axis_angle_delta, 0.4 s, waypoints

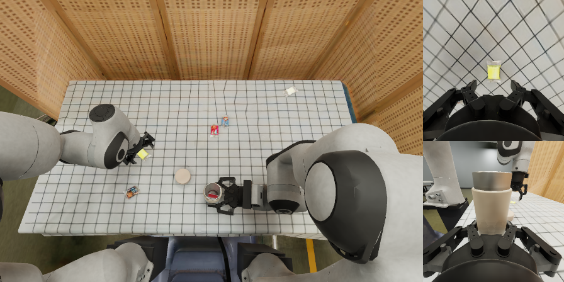R 257 -32 64, 2 97 -26, 100 -2 0, 60. L 406 264 38, -4 -3 -100, 78 -63 -2, 85. Camera 167 -49 854, 36 3 -93, 7 -100 -1

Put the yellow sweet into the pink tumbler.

right position: 0.0 0.0 0.0; rotation: 0.36 0.33 -0.87 0.1; gripper: 2.0
left position: 0.2 0.4 -2.1; rotation: 0.41 -0.84 0.36 2.8; gripper: 8.5
